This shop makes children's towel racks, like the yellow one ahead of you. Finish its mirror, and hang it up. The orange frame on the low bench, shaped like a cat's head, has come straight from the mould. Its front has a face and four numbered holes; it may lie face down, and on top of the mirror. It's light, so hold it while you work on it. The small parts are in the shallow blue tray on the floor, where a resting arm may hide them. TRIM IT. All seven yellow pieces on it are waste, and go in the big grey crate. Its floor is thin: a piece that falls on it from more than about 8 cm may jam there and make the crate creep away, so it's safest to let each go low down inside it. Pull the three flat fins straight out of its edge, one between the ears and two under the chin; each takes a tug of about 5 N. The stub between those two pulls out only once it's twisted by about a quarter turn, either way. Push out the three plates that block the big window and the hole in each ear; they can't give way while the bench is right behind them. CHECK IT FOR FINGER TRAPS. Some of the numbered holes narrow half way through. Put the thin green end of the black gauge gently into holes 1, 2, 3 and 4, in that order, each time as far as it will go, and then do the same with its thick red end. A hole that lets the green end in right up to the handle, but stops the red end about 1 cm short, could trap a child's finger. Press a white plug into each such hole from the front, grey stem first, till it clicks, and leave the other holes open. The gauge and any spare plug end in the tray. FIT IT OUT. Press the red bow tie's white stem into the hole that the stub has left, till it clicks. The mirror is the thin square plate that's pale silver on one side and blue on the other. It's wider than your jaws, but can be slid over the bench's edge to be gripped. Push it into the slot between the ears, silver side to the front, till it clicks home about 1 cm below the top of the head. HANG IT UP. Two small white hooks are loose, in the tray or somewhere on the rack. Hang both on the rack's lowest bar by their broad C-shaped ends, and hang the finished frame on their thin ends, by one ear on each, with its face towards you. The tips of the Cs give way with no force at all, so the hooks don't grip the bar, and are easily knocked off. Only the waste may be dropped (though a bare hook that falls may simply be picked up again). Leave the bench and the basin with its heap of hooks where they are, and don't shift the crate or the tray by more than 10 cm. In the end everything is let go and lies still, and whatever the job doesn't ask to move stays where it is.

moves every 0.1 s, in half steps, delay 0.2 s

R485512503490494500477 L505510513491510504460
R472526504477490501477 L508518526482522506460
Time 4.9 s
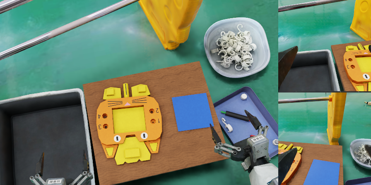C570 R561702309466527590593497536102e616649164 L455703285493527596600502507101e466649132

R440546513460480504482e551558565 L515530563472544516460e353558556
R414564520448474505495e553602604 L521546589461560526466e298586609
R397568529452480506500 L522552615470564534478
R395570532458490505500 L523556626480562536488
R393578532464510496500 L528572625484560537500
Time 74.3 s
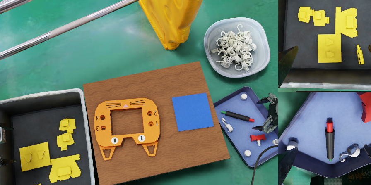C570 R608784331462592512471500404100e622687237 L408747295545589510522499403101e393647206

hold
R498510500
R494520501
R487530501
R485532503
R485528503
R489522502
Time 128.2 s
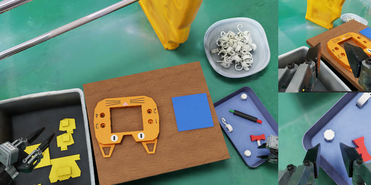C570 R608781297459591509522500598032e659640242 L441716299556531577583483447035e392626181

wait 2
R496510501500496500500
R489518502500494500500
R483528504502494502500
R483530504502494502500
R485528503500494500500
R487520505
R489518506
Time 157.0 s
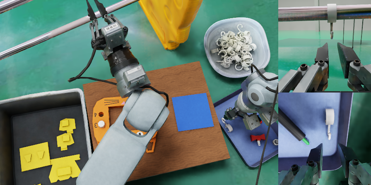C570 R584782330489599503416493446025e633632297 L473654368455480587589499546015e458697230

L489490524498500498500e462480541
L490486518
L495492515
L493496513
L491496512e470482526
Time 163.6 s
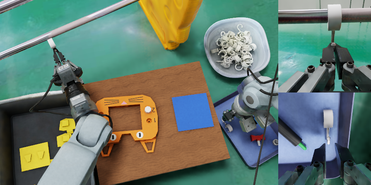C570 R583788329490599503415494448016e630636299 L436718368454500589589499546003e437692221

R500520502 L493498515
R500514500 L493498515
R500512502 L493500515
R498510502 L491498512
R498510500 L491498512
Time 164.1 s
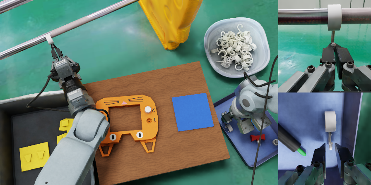C570 R583793329492600505414496448016e627639299 L434719371454501589589499546003e438692224

R498510502 L493500513
R498508500 L493500513
R498506502 L494500511
R500506502 L496500509
R500504502500502502485 L496500507
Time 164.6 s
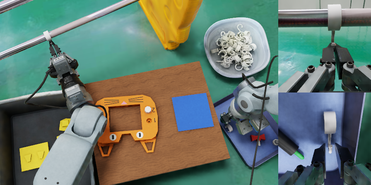C570 R583795329492600505414496448016e626641300 L433719374454500589589498546003e438691226

R500500500500502500485 L497500505
R500500500500500500492 L497500503
L497500503
L497500503
L497500503
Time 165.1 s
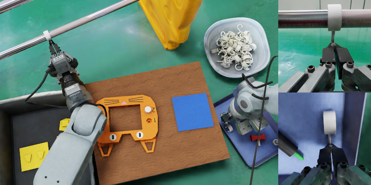C570 R583795329491600505414495449003e626641300 L433718374454500589589498546003e438691226

L497500503
L497500503
L497500503
L497500503
L497500503
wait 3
R500492500
R500484500 L498500502
R500464502
R499450504 L498500500
R497440505501508504498 L498500500498500500528
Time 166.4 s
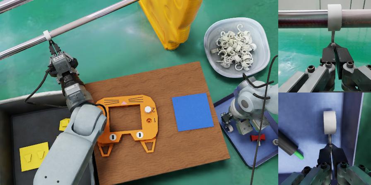C570 R583792329492600504414495449003e628639299 L433718374454500589589498546003e438691226

R495438505503514507498 L498500500498500502528
R496438507505534515498 L500500502500500502522
R492438510509550525498 L500500502500500500507
R497440514510558527498
R496442509510560529498
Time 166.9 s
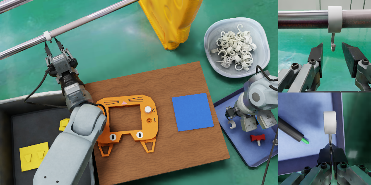C570 R583778332483598511406487469003e638631292 L432719374454501589589499546029e438691226

R494442509510562529498 L506500491
R496442507510564529498 L510500482
R494440507510562531498 L521500460
R495440505510562531498 L529502443
R490432510507560534498 L535508432490502498540
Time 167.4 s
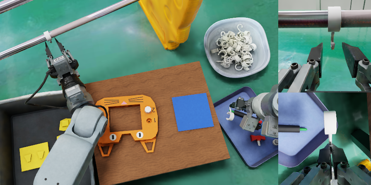C570 R583763335471589534410463522004e651626276 L434718371453500588588498547030e437691222

R481424510506556538498 L534512428482504496540
R462416522507554544498 L529512426473508492538
R440416522504550548498 L525518426463512490519e463480426
R423416526503548550498 L519512424459514489509e460476430
R416418529501546551498 L519510424458512487500
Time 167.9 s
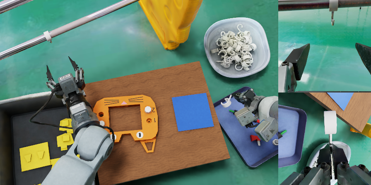C570 R577744341465575555450435557004e656623267 L441723353458521588591504542075e431689209

R401436529501540551498 L518510426460514487500
R393450532501536551497 L520508429460514487500
R385470530499532551498e467572540 L516512428460516487500
R384480534499530549498e456588541 L516508430462516487500
R382488535497528549498 L512512427461516489500
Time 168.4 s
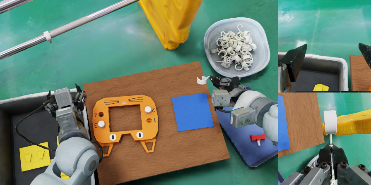C570 R553729350458557571508424565004e652631272 L446729334474559577596506528078e421681198

R382488535497526551498 L514512427460516487500
R385486538497524551498 L511512431462516487500e440446513
R387490537497522549498 L506510438466516488500e415418534
R387488539496518548498 L499506457475514494500
R387490539496516548498 L500504473484510499500
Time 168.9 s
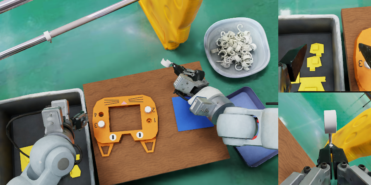C570 R523724359454538580554440559004e636653281 L450735315493585553599500513078e410672197

R390486543498516547498 L503502486492504500500
R389490539496516546498 L497500495e475468521
R389490541496514544498 Le473466521
R389490541496512544498
R394490542497510542498e391558492
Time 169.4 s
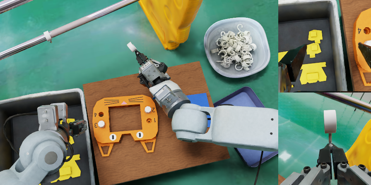C570 R494720368452520585580471552004e613672285 L449735311495588547600500509078e401661202

R401494542495508540498e390548488 Le482474515
R431498532495506530498 Le477466520
R458500522498504518498
R485504513498504508498
R493504503 Le495490505
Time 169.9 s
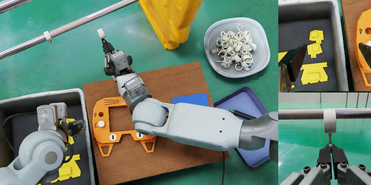C570 R472717376453507588588498548004e591683284 L450735311495588547600500509078e397656205

Le495490503
hold
hold
hold
R496500507
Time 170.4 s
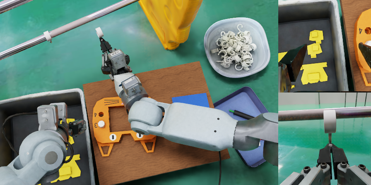C570 R472717376453508588588499547004e588683284 L450735311495588547600500509078e397655206

R491500514
R481496529
R476492542
R485492531
R490494526
R486498526
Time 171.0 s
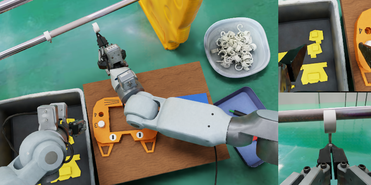C570 R468717382453508588588499547004e584683286 L450735311496588547600500509078e397655206

R487494520
R492494517
R492498517e488488516
R489496520e485486519
R489496520
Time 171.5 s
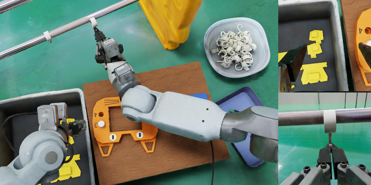C570 R466718386453508588588500547004e580681288 L450735311496588547600500509078e397655206

R493500513
R494502511
R493500513
R494500511
R496500507
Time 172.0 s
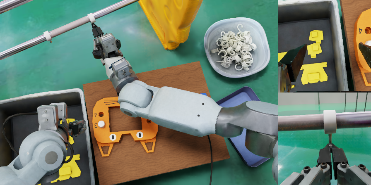C570 R464717390453508588588499547004e578680290 L450735311496588547600500509078e397655206

R496500507
R496500507
R499502506e498490510
Re500492510
hold
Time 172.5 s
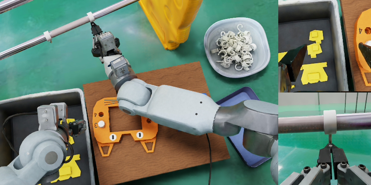C570 R463717391453507588588500547004e576679290 L450735311496588547600500509078e397655206

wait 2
R500502500
hold
R500502498
Le486474515
R500502498500500498528 Le486474515
R500500500500500498528
R498500500500498500522
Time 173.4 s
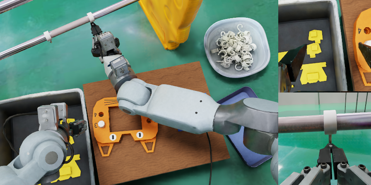C570 R464717391454508588588499547007e576679291 L450735311495588547600500509078e396653208

R498498500500498500506
hold
hold
hold
hold
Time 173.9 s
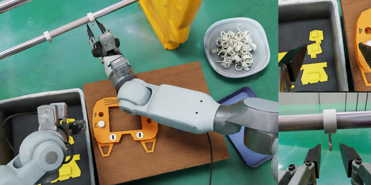C570 R464717391453508588588499547030e579679291 L450735311496588547600500509078e395651209

hold
R504498491
R511500480
R524502456
R530504437 Le492482510
R548514431488502497532 L512502501e494490517
R560522431480502496532 L522504503
R581530440469504493523e591488487 L556510504
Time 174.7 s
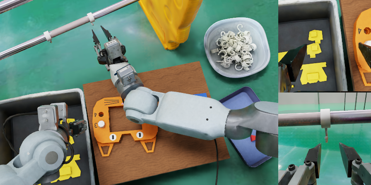C570 R471718381454511588589499546038e588679289 L450735311495588547600501509078e396653211

R596540445459508491507e595480488 L579512505
R601536449457508489500 L597514505
R599536448456508488500 L597512507e541556554
R603536451456510488500 L597514507e546552559
R603534453457512489500 L595516507
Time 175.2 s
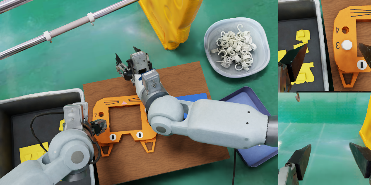C570 R496730368463546581592505539062e609675285 L469738313496588547600500509078e403664220

R604538453457512489500 L595518505
R606538454458512487500 L595516507
R609538459458514485500 L595516507
R608540458460514485500 L595516507e569538550
R605540460463514484500e531482488 L589518505e565532547
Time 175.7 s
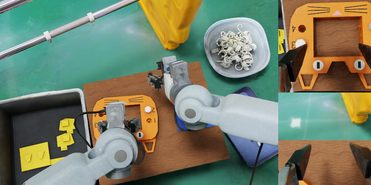C570 R524742355479579558596506526062e623669282 L493741314496588547600500509078e418677232

R605540462463514484500 L584516508
R574530473472512488500 L560514505
R554518489483508492500 L538510502
R521508496493504496500e506484511 L512506503
R512502503e504486511 L504502501
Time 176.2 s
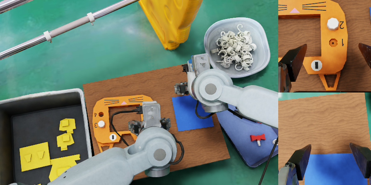C570 R545751346494594534599501515062e629664281 L512744316496588547600500508078e433684241

hold
hold
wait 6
R500506500
R500512500
R500510500
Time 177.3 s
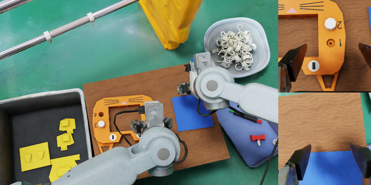C570 R546751346495594534599500515062e629663282 L512744316496588547600500509078e434684242

R497512497e499488512
R496516499e499488514
R500516502
R502514502
R498514500
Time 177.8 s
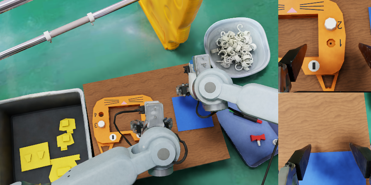C570 R546754346495594534599500514062e629662283 L512744316496588547600500509078e434684242

R496514499
R497514497e498492510
R498514498e500490510
R500510500
R502508500
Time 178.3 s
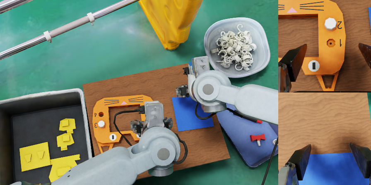C570 R545757346495594534599500515062e628662284 L512744316496588547600500509078e434684242

R500506502
R500508500
R498508500
R497508497e498492508
R497508497e498492508
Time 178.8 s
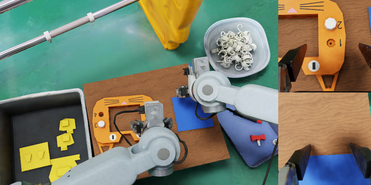C570 R546758346495594535599500514062e628661285 L512744316496588547600500509078e434684242

R498508500
R500500500
hold
hold
hold
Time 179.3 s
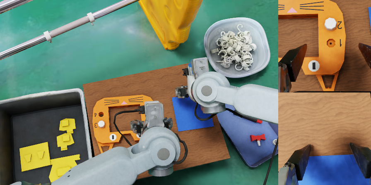C570 R545759346495594535599500514063e628660286 L512744316496588547600500509078e434685242

hold
R500502498 L501510504
R499502496 L500520508
R500502490 L501538515
R501502484 L504548521
R504504474 L500546518500498500500
R505504468 L499538516
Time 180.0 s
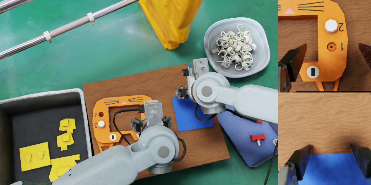C570 R545759345495594534599500515063e629660285 L512750319496588547600500508078e435685242

R504504462500496500500 L502524511
R503504460 L503516505
R499504457498490500500 L503506503500500498463
R497504456498486500500 L504502501500500498463
R497504456498482502500 L504500501500500500472
